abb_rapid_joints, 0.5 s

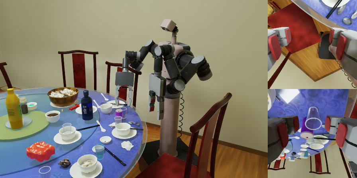R joints -43 112 -152 79 30 -86 11, 451 62 100, 22 46 -86, -90 44 1, 72. L joints -148 -72 115 -115 -72 147 -72, 344 424 169, 1 -1 -100, 3 -100 1, 106. Camera 951 1677 850, -32 -88 -34, -94 34 0
T_ROB_R: MoveAbsJ [-42.8,112.3,-152.3,79.2,29.6,-86.0,10.7], vmax, fine, tool0;
T_ROB_R: g_MoveTo 72.3;
T_ROB_L: MoveAbsJ [-147.9,-72.1,115.5,-115.4,-71.6,146.7,-72.2], vmax, fine, tool0;
T_ROB_L: g_MoveTo 106.0;

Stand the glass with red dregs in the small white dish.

T_ROB_R: MoveAbsJ [-43.3,113.6,-152.8,75.0,29.1,-82.9,9.1], vmax, fine, tool0;
T_ROB_R: g_MoveTo 72.4;
